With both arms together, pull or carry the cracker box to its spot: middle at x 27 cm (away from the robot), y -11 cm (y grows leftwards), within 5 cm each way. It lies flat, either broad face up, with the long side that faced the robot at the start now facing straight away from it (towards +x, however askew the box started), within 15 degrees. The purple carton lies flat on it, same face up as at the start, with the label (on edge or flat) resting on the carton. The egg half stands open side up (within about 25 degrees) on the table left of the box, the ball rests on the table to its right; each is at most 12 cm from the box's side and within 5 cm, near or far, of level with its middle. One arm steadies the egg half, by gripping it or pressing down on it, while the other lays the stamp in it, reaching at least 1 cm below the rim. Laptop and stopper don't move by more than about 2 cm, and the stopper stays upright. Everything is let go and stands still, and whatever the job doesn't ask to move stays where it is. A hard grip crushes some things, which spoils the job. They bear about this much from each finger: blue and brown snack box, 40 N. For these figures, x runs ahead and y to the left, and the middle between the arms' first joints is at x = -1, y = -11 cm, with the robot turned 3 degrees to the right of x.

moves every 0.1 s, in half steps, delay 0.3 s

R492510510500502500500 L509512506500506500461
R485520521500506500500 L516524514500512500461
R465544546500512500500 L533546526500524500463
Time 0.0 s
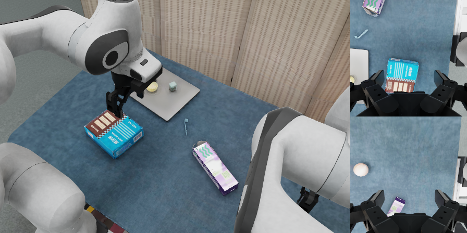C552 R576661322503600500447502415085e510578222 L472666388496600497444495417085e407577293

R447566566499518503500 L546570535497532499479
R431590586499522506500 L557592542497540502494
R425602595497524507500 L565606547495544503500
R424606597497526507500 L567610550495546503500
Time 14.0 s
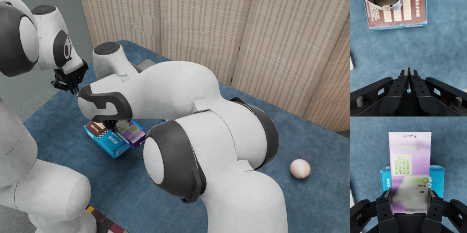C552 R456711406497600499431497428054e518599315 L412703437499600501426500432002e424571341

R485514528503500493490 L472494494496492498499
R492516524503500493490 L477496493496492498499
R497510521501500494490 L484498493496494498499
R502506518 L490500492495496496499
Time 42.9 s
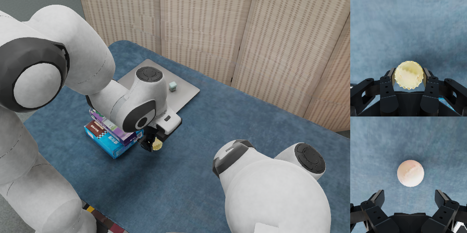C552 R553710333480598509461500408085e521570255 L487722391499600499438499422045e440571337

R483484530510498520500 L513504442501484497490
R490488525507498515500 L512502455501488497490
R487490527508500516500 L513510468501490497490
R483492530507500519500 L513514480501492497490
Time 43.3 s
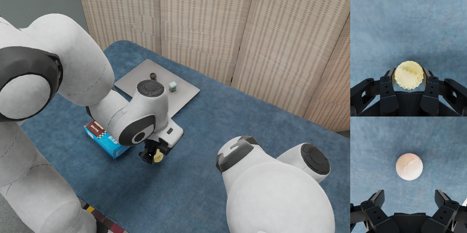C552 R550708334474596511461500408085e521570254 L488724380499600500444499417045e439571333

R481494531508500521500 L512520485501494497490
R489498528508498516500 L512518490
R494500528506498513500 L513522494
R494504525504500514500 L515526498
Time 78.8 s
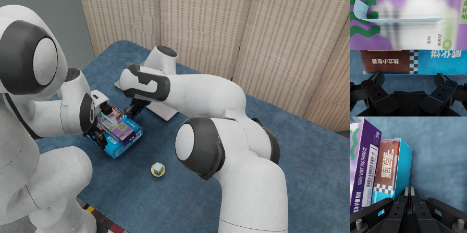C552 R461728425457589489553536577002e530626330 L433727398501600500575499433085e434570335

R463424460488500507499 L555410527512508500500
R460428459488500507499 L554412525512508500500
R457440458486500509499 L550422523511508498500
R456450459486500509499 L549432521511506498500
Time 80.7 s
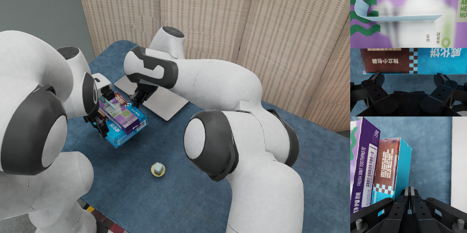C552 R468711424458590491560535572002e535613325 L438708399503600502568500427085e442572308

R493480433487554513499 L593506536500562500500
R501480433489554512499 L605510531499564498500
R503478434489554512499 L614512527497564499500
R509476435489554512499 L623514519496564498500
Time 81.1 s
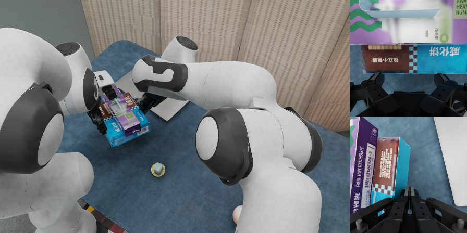C552 R476711419455589499575538554002e539604319 L440706403504600504548502412085e441571309

R510474437490554511499 L630516515497562499500
R486474452492538510499 L610518509497546499500
R486474455491538508499 L613518502496548500500
R487474456489542509499 L616518500497550499500
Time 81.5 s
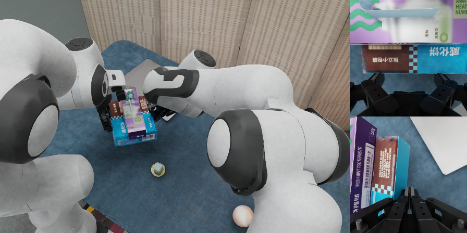C552 R488711412456589508586540530002e542595311 L449706406505600503523502403085e439570313

R496474453488550510499 L627516498497556499500
R505474452486552509499 L638518494496560500500
R508472452486554509499 L642518486496562500500
R507470455488554507499 L645520479496562500500
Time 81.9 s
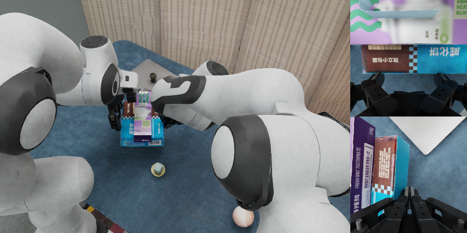C552 R497711404459590514591540510002e543588303 L458706407505600501502501400085e438570317

R505470459491554508499 L644522473493562500500
R504468462495556508499 L642524467493562500500
R501468464499556506499 L641524458493562500500
R500466467502556506499 L639526450491562501500
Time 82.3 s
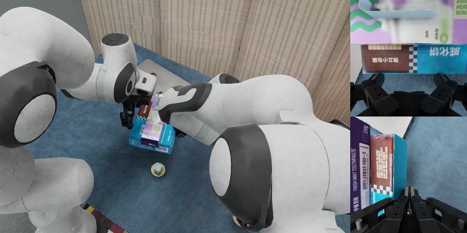C552 R508711394464592518590539482002e541582295 L472705408504600501475502403085e438570321

R498464466503554505499 L635528441492562503500
R497464469504554502499 L631528434492562503500
R496462467506554501499 L626528423490562504500
R493460467507556500499 L623528413490564504500
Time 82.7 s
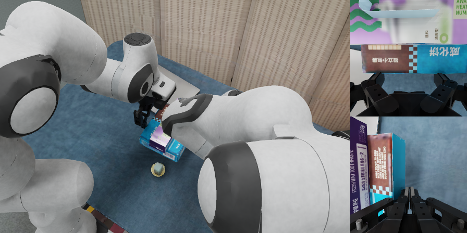C552 R517711384472593524582537456002e537576286 L486705407504600501450503414085e439570326

R490458466507556500499 L617530405490564504500
R489458464508556497499 L612530396490564504500
R483456466509556499499 L601532389489562505500
R480454468511554498499 L592532383490562506500
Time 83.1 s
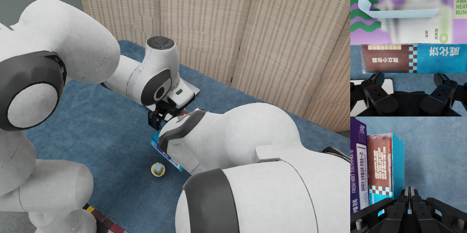C552 R524711371483594530568533435002e531573277 L500705403504600500428503430085e441570330

R472452470512554500499 L581532381490564506500
R468452475514554500499 L573534379491564508500
R464454480516554499499 L561536379491564508500
R462456484516554499499 L554540379491562508500
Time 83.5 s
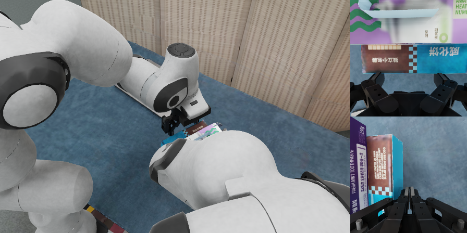C552 R528711357496595531548529417002e523571266 L512705394504600499412503452085e442571332

R459464488517554497499 L542548379489562509500
R457472492517554497499 L533554380489562509500
R456482497514554496499 L524564384489564509500
R455492504512554497499e374562421 L516572386491564508500
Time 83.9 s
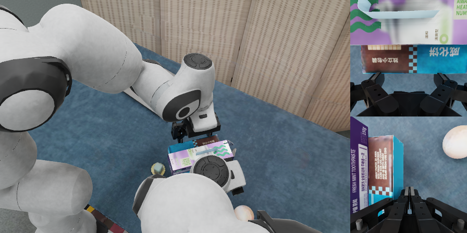C552 R525711345507595531524529407002e512571254 L521706385503600498403502478085e444571332

R457502515511556495499e373572441 L508582393491564508500
R458514524511556495499 L502590397491564508500
R459522536511558495499 L498596402491564508500
R461526543510554496499e384584493 L492596405488560507500
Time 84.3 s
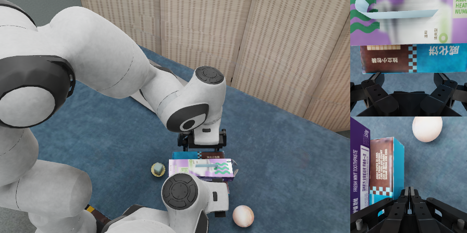C552 R520714336519594529500530404002e497577243 L525709376500600498400500504085e445572335

R471514551511540498499 L487584411488548507500
R480510558510536496499 L486578417488544510500e536528553
R488506560510532496499 L482572419490542511500
R491508560510530496499 L479570421491540513500
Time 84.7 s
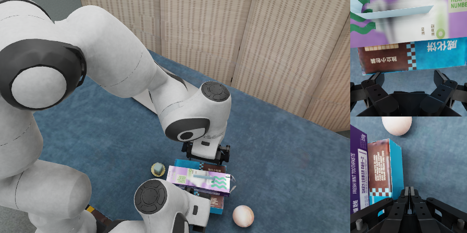C552 R515721332530593522476530408002e483585239 L528717371500600499404500529085e448574343

R496502557510524496499 L474562422493534511500
R502500556511518495499 L468562426491528513500
R507500552511514495499 L462562429491524513500
R510504550510512496499 L458562434491522513500
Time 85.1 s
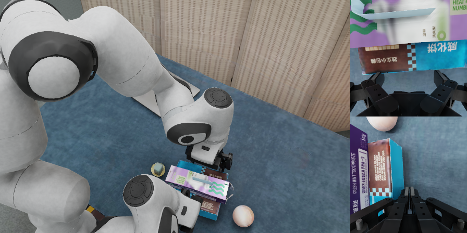C552 R512725332533593517464529412002e476591239 L530721369500600498409501541085e451577348

R512504549510510496499 L458560434494522513500
R514504548510508496499e454548513 L457560435494520513500
R514504548510506496499e454548513 L455560436494518513500
R517498546508504495499 L453556437494514513500
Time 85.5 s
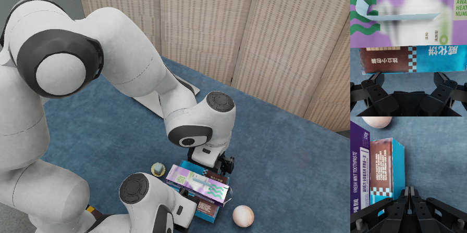C552 R511727333534593516459530414002e473594240 L532723368500600497411502546085e452578351

R517494546507502493499 L453552437494514513500
R519492545507502493499 L453548437494512513500
R517490546508502495499 L452546438494512513500
R516490544507502496499 L451546437494512513500
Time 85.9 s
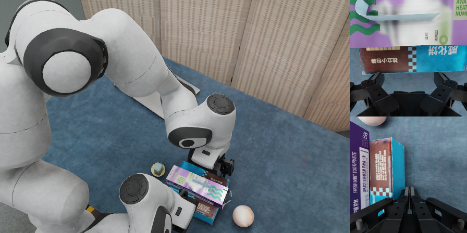C552 R510729334534593516457530415002e471595241 L532725368501600497412502548085e453579352

R516492544507502496499 L451546437494512513500
R516492544507502496499 L451546437494512513500
R518492543507502496499 L451546437494512513500
R513496539507502496499 L454546442494512513500
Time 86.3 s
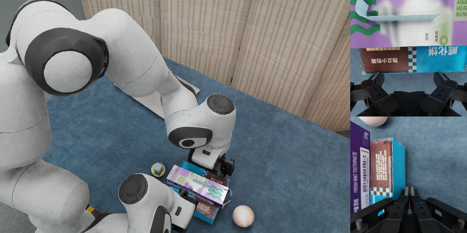C552 R510729334535592516457531415002e471596241 L532725368501600497412502548085e454580353

R510502534505502497499 L457548447496512512500
R504502528 L461544456496512512500
R499502524503500498499 L468538464496510509500
R491500520502500499499 L477528474497510507500
R483500511498500501499 L485520484499510506500
R475498502498500504499 L495516496499510506500
R468494494496500505499 L505512511499508506500
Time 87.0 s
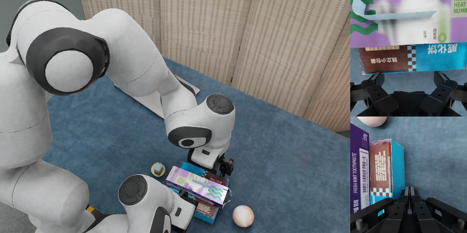C552 R511730334535592516457531415002e470597241 L532726369500600497412502548085e454580353

R469486489495500508499e506504456 L512504516498508504500
R468478483495498508499e514500447 L518498517498506501500
R476468477491498513499 L522478512497506499500
R483462473485496517499 L525462506
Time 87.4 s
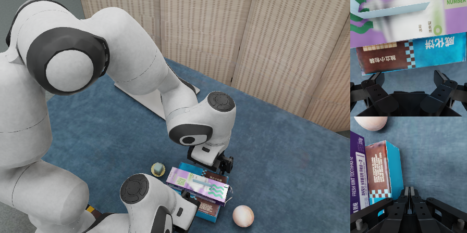C552 R513729333536592514456530415002e470597240 L531725371499600498413500549085e454580353

R502446461474498526499 L527424505
R518432451466500533499 L527390509
R537426450468498539540 L508372524502498499500
R548426453471496540540 L486366537506492498500
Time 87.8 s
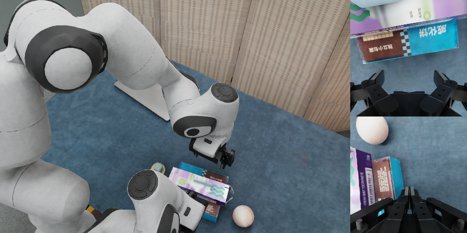C552 R517723329534594510452526416002e473595234 L533722375498600497414500551085e452579353

R566434466484490534540 L450392553507478500500
R579440479494486528540 L423418565510464501500
R592442489501484521540 L401444572510456501500
R600440494505484518540e486502523 L387462576508452502500
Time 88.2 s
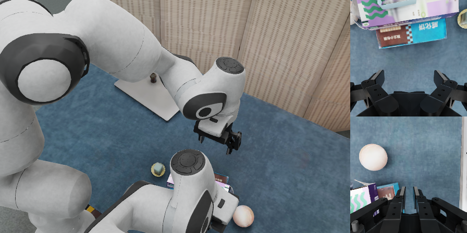C552 R530712321519598495447506415020e481589231 L535704380499600494412502548085e447575343

R606440499506484517537e487496544 L380470576508450502500
R608438503506484517525 L382472575508450502500
R588446508505486516514 L402476559506458501500
R565454513504488514500 L422480545506464501500
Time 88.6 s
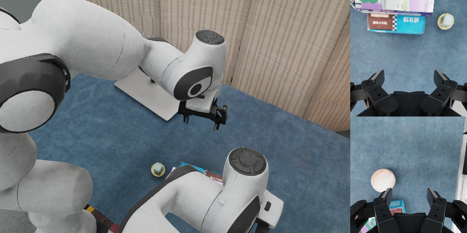C552 R547705317508600496450501413066e483587232 L522693393500600496404501527085e443571330

R528466525502490511500 L453490520506476501500
R500476531499490510500 L477498501504486502500
R484484534498490508500 L491504489504490502500
R481488533498490508500 L498506485504492502500
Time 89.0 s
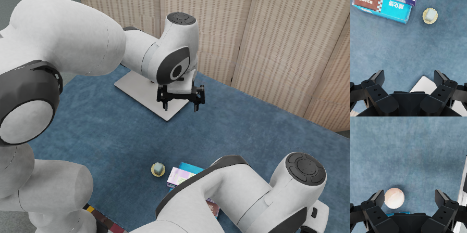C552 R564699313504600500453502412085e482586239 L508689405501600498400501507085e441570324

R480490532498490508500 L498506485504494502500
R481490531498492508500 L498506485504494502500
R483492530498492508500 L499506487
R488496522499496506500 L501504490
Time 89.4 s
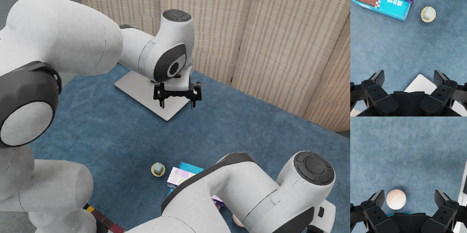C552 R565698314504600501453502412085e482586240 L506688406501600498400501504085e440570323

R493500511 L502502496
R498504504
R501502497
R504500495 L502500503
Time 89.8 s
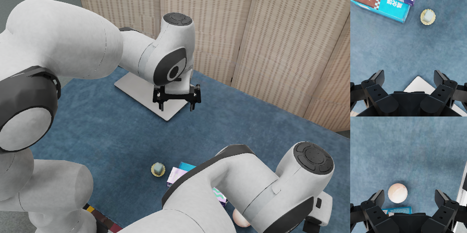C552 R563696317501600500456500410085e484584241 L505689404500600499400500502085e440570322

R507498496
R505498497
R505498497
R503498498
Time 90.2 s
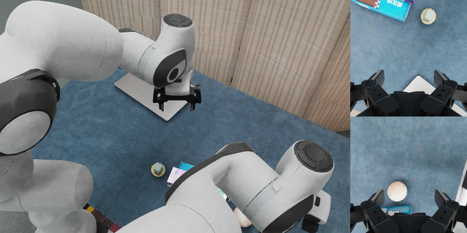C552 R562697318499600500457499410085e486583242 L506689404500600500400500501085e440570321

R503498498
R503498498
R503498498
R503498498
R503498498
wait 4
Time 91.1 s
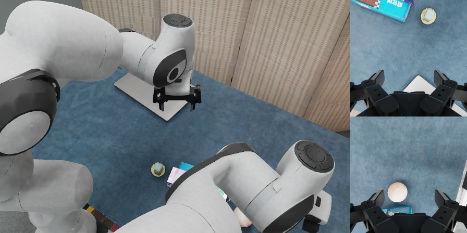C552 R563697318500600500456499410085e485583243 L506689404500600500400500501085e440570321

R500502496
R498502497
hold
hold
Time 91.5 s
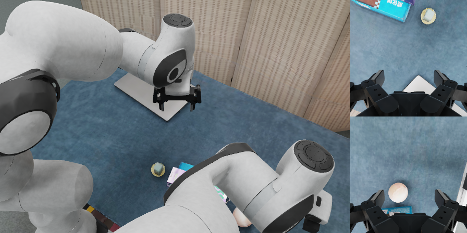C552 R563696318500600500456500410085e485584242 L506689404500600500400500501085e440570321

hold
hold
hold
hold
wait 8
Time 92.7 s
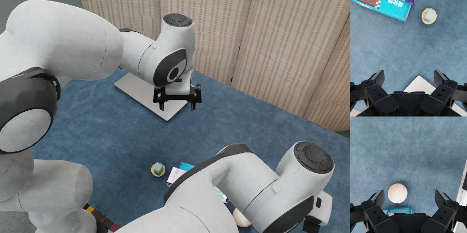C552 R563696317501600500456500410085e484584242 L506689404500600500400500501085e440570322

done
